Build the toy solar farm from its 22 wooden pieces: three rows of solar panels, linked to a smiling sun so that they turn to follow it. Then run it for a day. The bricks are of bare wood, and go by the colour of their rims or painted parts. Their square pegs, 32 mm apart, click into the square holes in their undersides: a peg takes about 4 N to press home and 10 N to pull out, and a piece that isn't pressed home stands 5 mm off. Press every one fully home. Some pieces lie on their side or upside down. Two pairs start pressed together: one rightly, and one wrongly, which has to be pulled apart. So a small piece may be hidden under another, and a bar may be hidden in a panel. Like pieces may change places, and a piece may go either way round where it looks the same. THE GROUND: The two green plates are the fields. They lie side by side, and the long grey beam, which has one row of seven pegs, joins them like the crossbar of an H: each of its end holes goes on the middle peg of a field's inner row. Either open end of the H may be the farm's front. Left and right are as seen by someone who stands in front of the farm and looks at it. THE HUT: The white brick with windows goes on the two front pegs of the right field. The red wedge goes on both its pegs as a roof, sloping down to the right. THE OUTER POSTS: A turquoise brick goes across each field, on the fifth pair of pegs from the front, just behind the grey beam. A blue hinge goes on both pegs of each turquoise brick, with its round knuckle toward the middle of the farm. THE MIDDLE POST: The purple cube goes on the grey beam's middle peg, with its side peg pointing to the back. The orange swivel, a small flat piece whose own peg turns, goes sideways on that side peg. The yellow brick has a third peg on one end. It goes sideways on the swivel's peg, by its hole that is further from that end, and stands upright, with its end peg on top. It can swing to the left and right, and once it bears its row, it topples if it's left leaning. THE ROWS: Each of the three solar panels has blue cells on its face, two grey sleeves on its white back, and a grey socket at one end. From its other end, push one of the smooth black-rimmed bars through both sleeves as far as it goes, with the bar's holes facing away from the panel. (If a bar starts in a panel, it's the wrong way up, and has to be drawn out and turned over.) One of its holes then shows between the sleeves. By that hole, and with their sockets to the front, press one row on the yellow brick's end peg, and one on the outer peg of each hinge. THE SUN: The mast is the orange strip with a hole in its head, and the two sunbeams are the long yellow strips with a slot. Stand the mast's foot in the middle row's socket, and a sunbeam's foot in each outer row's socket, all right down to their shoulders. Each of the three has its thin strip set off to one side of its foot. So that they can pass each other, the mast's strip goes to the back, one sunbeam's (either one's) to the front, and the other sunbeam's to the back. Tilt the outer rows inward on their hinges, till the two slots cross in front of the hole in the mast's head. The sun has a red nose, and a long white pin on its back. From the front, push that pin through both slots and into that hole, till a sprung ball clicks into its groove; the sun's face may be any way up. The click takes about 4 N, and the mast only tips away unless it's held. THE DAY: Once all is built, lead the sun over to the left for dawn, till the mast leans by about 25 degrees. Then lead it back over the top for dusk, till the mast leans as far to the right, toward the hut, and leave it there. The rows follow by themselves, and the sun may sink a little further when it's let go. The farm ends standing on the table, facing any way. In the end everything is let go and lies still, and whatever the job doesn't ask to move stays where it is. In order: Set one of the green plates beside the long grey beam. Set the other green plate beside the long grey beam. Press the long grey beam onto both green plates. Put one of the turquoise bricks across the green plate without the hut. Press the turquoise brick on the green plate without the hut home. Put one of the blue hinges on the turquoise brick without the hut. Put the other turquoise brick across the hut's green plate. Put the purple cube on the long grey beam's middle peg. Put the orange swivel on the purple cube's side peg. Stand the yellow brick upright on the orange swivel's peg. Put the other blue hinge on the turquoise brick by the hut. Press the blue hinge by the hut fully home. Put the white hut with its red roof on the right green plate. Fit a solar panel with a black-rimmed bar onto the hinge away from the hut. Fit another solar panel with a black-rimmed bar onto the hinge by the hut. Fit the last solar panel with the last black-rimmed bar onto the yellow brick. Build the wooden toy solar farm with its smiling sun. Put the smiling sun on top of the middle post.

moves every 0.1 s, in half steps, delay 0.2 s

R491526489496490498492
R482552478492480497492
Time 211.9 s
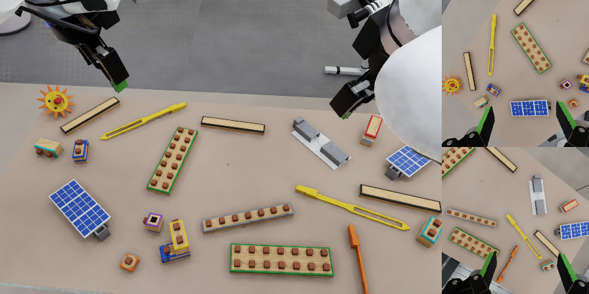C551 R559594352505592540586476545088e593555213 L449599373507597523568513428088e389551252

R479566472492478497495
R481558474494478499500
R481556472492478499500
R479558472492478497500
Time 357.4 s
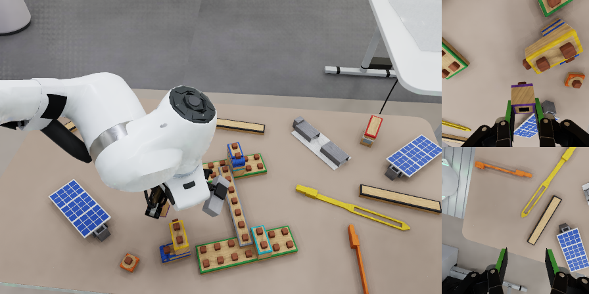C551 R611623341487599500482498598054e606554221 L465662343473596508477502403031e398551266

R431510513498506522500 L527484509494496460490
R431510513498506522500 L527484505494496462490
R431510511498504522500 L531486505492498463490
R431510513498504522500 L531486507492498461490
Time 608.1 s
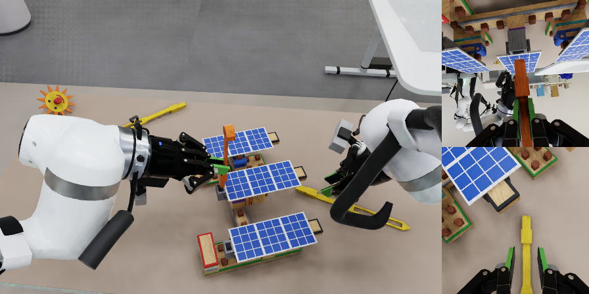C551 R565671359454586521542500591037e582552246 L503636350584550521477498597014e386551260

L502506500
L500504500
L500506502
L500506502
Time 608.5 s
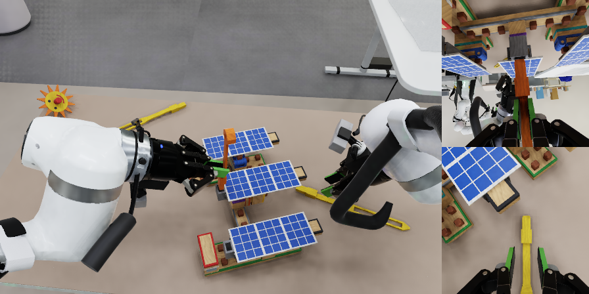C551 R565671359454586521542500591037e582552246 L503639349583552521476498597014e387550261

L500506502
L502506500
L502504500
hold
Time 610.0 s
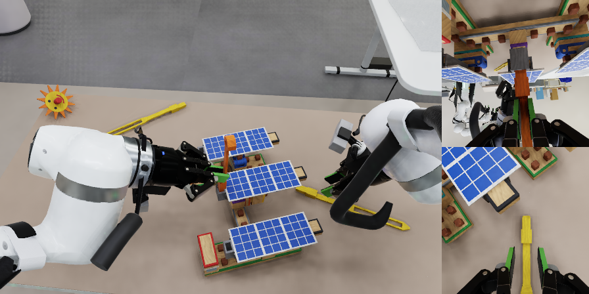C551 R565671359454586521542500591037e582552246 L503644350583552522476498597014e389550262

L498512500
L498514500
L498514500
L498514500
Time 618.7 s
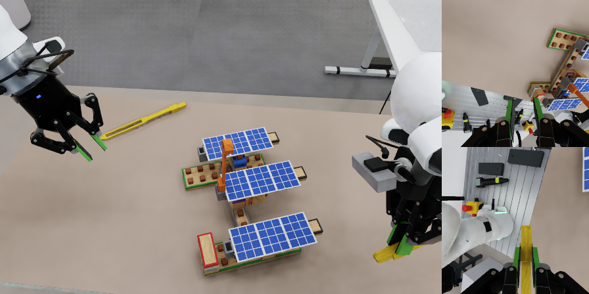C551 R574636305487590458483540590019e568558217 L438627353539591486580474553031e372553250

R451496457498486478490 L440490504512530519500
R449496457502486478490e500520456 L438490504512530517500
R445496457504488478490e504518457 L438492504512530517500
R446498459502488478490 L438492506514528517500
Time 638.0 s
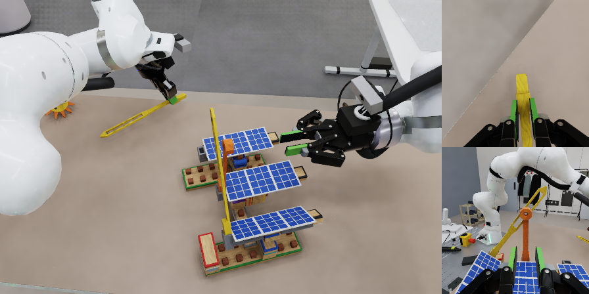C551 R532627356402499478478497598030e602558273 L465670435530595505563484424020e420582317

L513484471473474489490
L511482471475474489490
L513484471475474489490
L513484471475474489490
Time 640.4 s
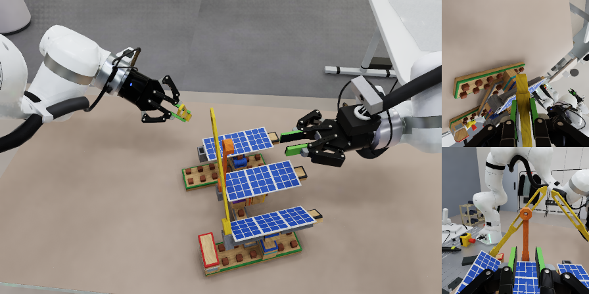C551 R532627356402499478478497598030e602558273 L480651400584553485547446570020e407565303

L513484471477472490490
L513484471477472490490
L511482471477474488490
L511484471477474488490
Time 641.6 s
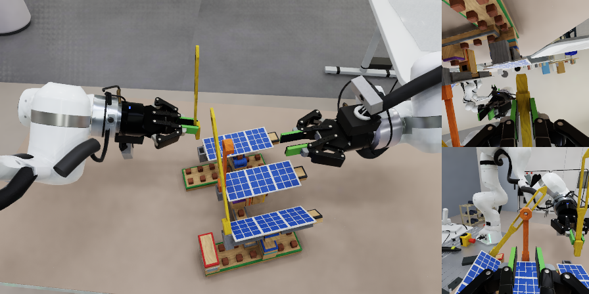C551 R532627356402499478478497598030e602558273 L487643384593532517485493599020e398554281

L501510494496494496490
L503512492
L505512489498496498490
L505510493496496498490
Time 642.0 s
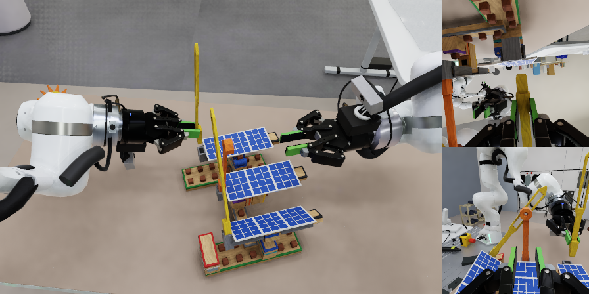C551 R532627356402499478478497598030e602558273 L488644381593531521478499598020e397553278

L505510493496496498490
L504504496
hold
hold
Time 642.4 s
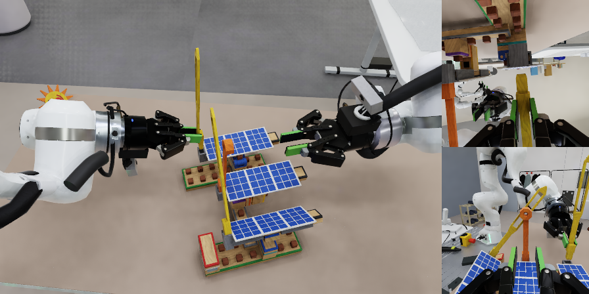C551 R532627356402499478478497598030e602558273 L488646380593531522476502597020e398553278

hold
L500504500502498498490
L500510498503498494490
L500510496503498494490
L500508500
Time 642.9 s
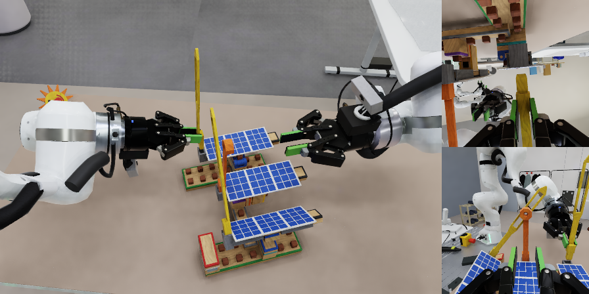C551 R532627356402499478478497598030e602558273 L488646380593530523475501597020e398553278

L498504502
L500506502
L500508502
L500506502
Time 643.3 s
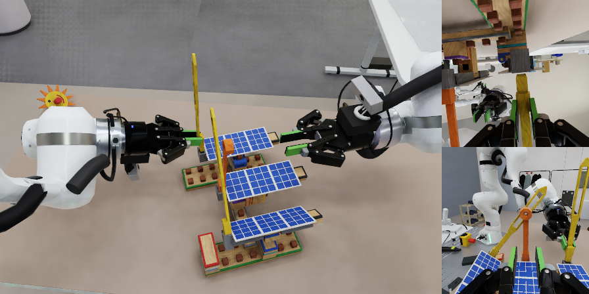C551 R532627356402499478478497598030e602558273 L488648379593528524475501597020e398553279

L500506502
hold
hold
hold
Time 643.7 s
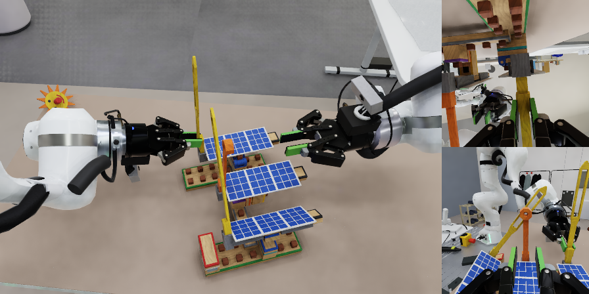C551 R532627356402499478478497598030e602558273 L488649379593528524475501597020e399553280

hold
hold
hold
hold
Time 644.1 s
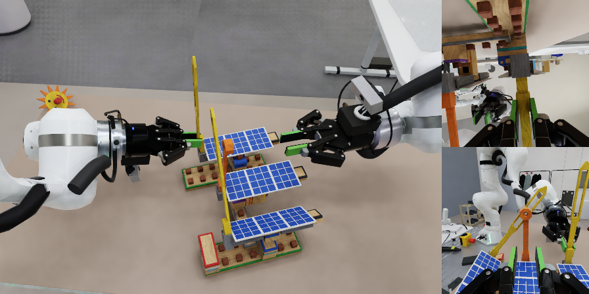C551 R532627356402499478478497598030e602558273 L488649379593527524475501597020e399554280

hold
L500510500
L500518500
L500518498
L500512500
L500510500
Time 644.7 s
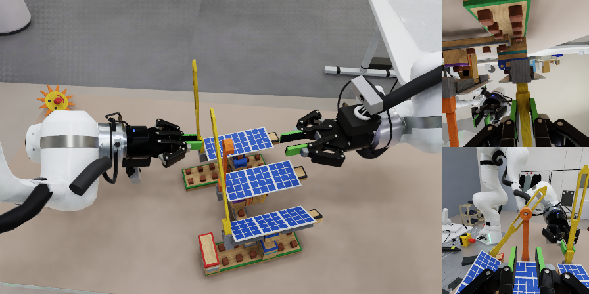C551 R532627356402499478478497598030e602558273 L488652379593527524475501597020e400554281

L500514500
L500510500
L500506500
L500504500
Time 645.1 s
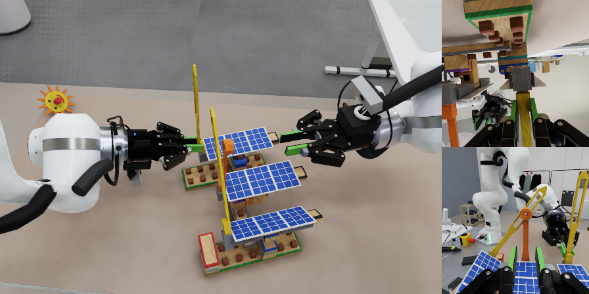C551 R532627356402499478478497598030e602558273 L488654379593527524475501597020e401555283

L500506500
hold
hold
hold
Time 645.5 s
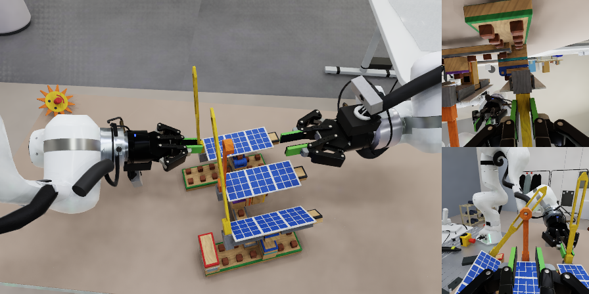C551 R532627356402499478478497598030e602558273 L488655380593527524475501597020e401555283

hold
L500500498504500502490
L502498496506500503490
L501496494508500503490
L501496492513500505490
L501494490519500504490
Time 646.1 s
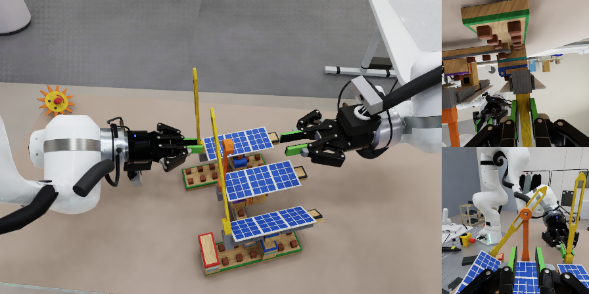C551 R532627356402499478478497598030e602558273 L488655379593527525475497597020e401555283

L503492488521498506490
L503492488521498506490
L503492488521500506490
L503494488522500504490
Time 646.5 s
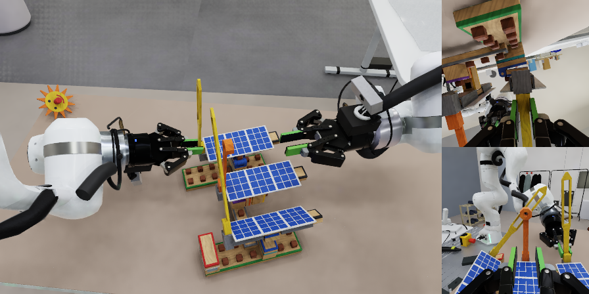C551 R532627356402499478478497598030e602558273 L489654378592527529475484595020e400554281

L503494488522500504490
L503494488521498506490
L503494488521500506490
L503496488523500506490
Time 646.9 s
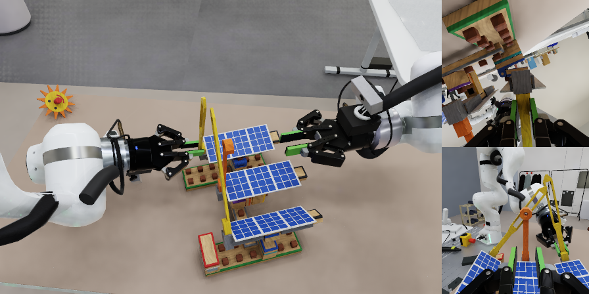C551 R532627356402499478478497598030e602558273 L489653376591525533476468592020e399553278

L503496488522500504490
L505496485521498504490
L505496485521498504490
L505496485521500506490
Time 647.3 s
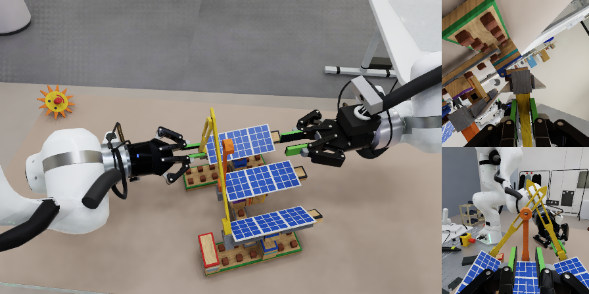C551 R532627356402499478478497598030e602558273 L490652373590523537477453585020e398553276

L505498485523500506490
L503498492512500503490
L502498496
hold
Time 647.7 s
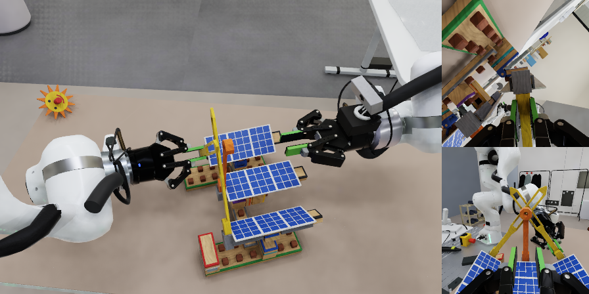C551 R532627356402499478478497598030e602558273 L490652371589521541479441578020e397552275

hold
L502500498500502500517
L502500498500502500517
L502500498500500500517
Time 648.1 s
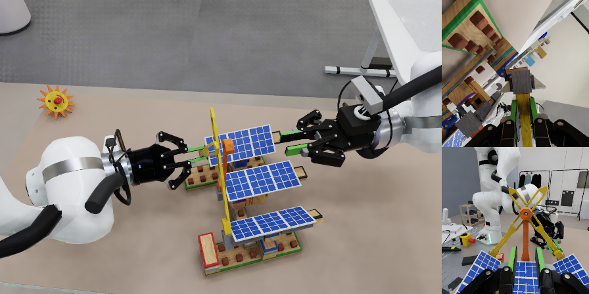C551 R532627356402499478478497598030e602558273 L490652371589521541478440577020e397552274

L500500500500500500510
L494498499
L487496495
L475492489
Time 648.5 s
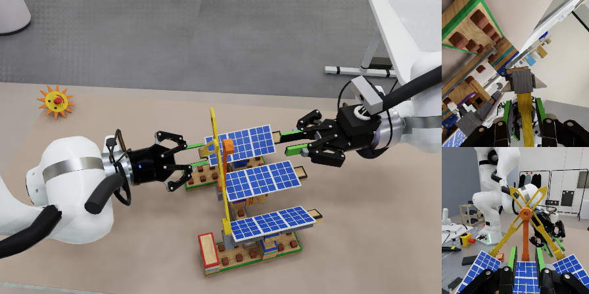C551 R532627356402499478478497598030e602558273 L491652371589521540479440577037e397552274

L466490483
L456488480
L451488477
L448494501499506512500
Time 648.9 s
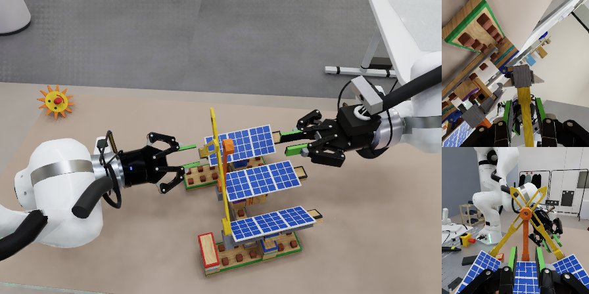C551 R532627356402499478478497598030e602558273 L486651369589521540479440577037e394551271

L447502528499514526500
L447504552495516533500
L450506545495514531500
L450510537495514531500
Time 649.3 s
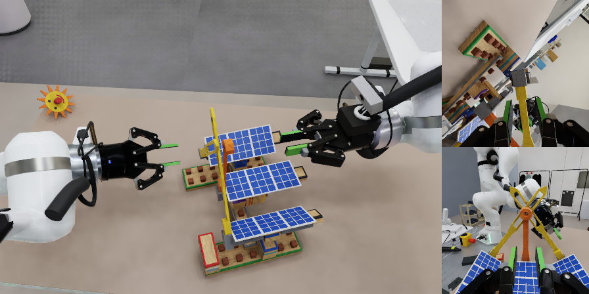C551 R532627356402499478478497598030e602558273 L474650371588532535491439578037e389551267

L448506542495516533500
L446506544493516533500
L448508544493514531500
L450508539495514531500
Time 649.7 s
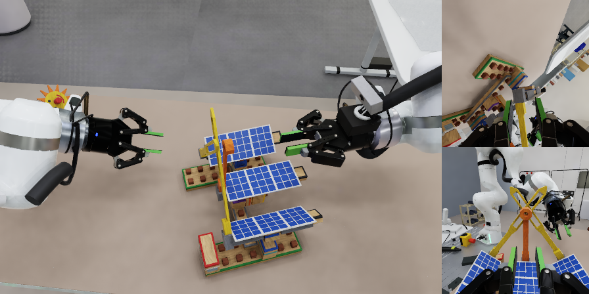C551 R532627356402499478478497598030e602558273 L464652379581553525514441580037e390551270

L448506542495514531500
L446506542495516531500
L446506542495516531500
L446504542495514531500
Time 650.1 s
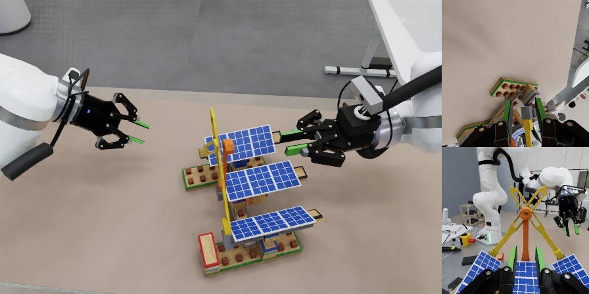C551 R532627356402499478478497598030e602558273 L453653388569571515536449579037e392552275

L448504542495514533500
L446504542495514533500
L446506544495514531500
L446504542495514531500
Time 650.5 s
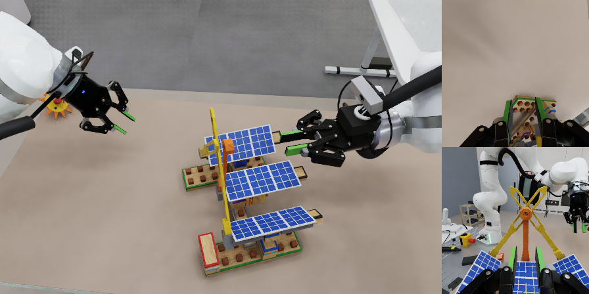C551 R532627356402499478478497598030e602558273 L441655397551586506555462575037e395554283

L446504542495514533500
L446502544495514533500
L446504544495514531500
L444504544495514531500
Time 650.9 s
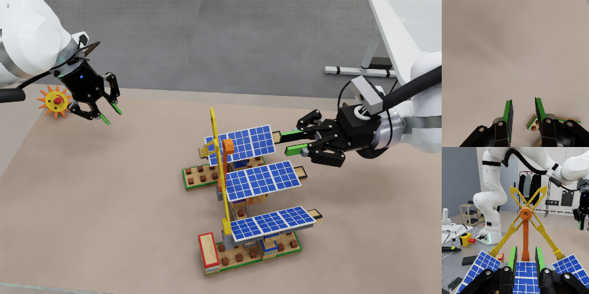C551 R532627356402499478478497598030e602558273 L430656405530595499570479568037e399558292

L446502542495514531500
L448502542495514531500
L446502544495514533500
L446502544495514533500
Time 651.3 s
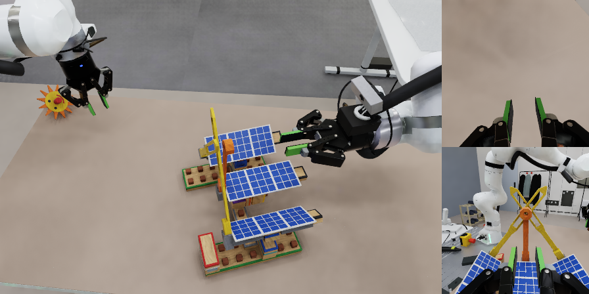C551 R532627356402499478478497598030e602558273 L418658414507600494580498561037e403563302

L446500544495514531500
L446502544497514530500
L444502544497514530500
L446502542495514533500
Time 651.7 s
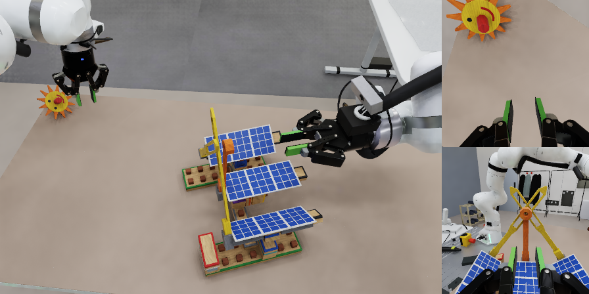C551 R532627356402499478478497598030e602558273 L407659423483598492584519551037e408571311

L448500542495514531500
L471500527498508518500
L474500521499506514500
L466496522498508518500
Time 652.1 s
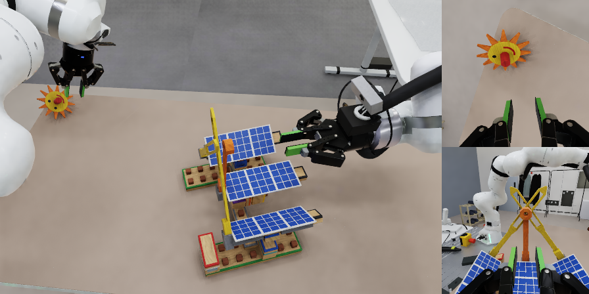C551 R532627356402499478478497598030e602558273 L396660432461592492582538542037e411580319

L467500528498510520500
L484504518499506512500
L485502510499502506500
L481502506500502504500
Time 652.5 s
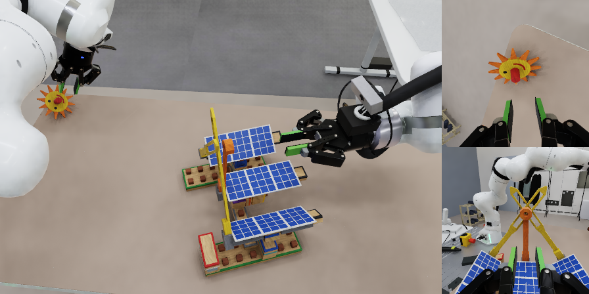C551 R532627356402499478478497598030e602558273 L391661436450587493579548537037e413585322

L483508508499502506500
L487508507
L489506507500502504500
L484504506500502504500
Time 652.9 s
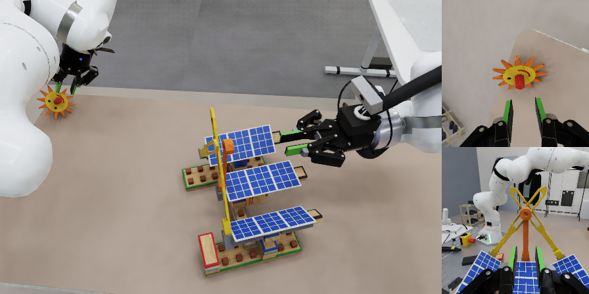C551 R532627356402499478478497598030e602558273 L387662437447585494578551536037e413586323

L487504507500502504500
L490504505
L494502505
L496498502
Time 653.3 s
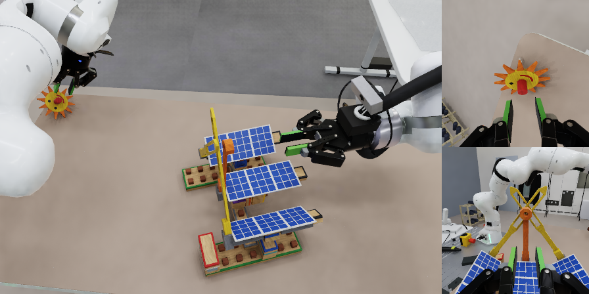C551 R532627356402499478478497598030e602558273 L385663438445583494577553535037e413587324

hold
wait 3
L484522500500502502500
L468544499
L468550497
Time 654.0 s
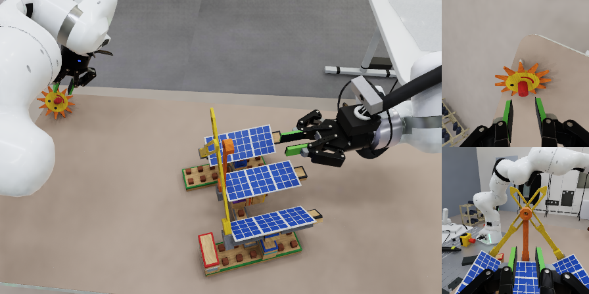C551 R532627356402499478478497598030e602558273 L384663439445583494577554534037e413588325

L478534498
L492514499
L492512499
L494510499
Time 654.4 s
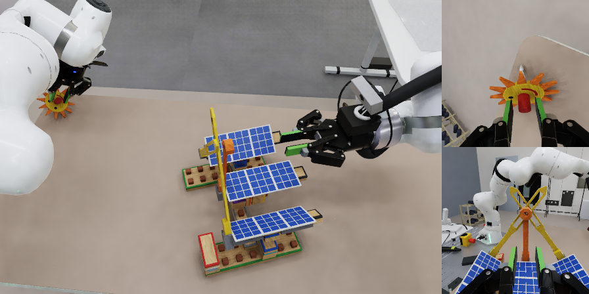C551 R532627356402499478478497598030e602558273 L379672438444583495577554534037e412588325

L496506498
L500502500500500500490
L500500500500500500490
L500500500500500500465
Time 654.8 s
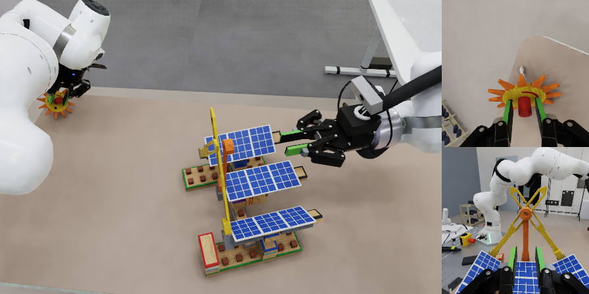C551 R532627356402499478478497598030e602558273 L377673438444583495577554534036e411588325

L500500500500500500474
L500500500500500500476
L500502500500500500481
L500492500500500500481
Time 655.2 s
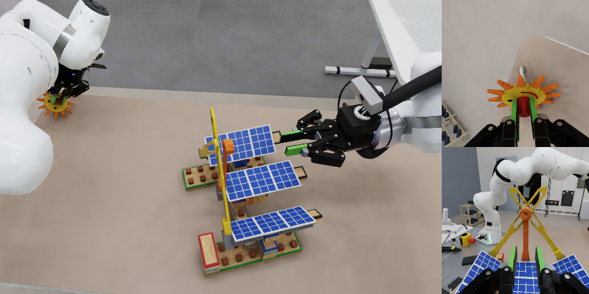C551 R532627356402499478478497598030e602558273 L377673438444583495577554534019e411588325

L500484500500500500481
L500450498
L502420498
L502442498
L502486498
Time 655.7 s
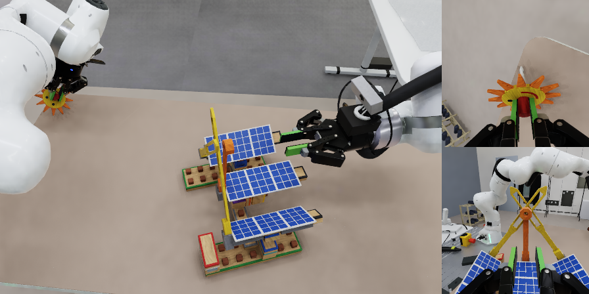C551 R532627356402499478478497598030e602558273 L377667439444583495577554534019e411587325

L500518500
L500506502
L500492500
hold
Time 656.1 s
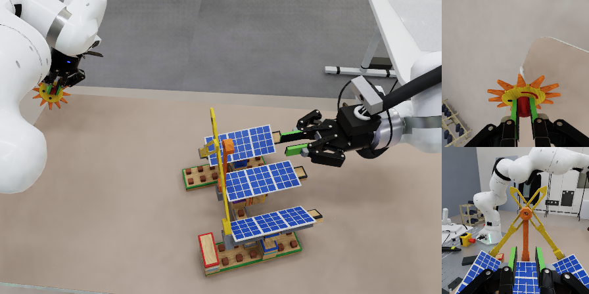C551 R532627356402499478478497598030e602558273 L378663438444583495577554534019e410586324

L500506498
hold
hold
hold
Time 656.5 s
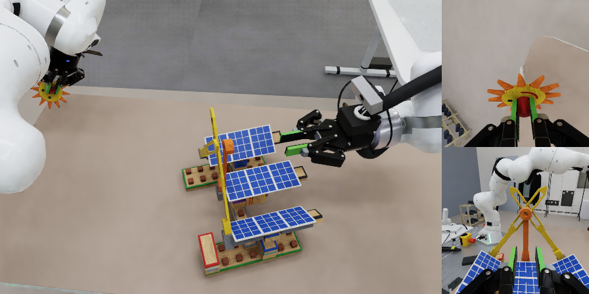C551 R532627356402499478478497598030e602558273 L378662438444583495577554534019e410585323

hold
R475500494 L518492480495508486490
R453500489 L536484460489514475490
R436502486500498500500 L545476447489516467490
R441500490 L541480450489516469490
R449500493 L543490451491516469490
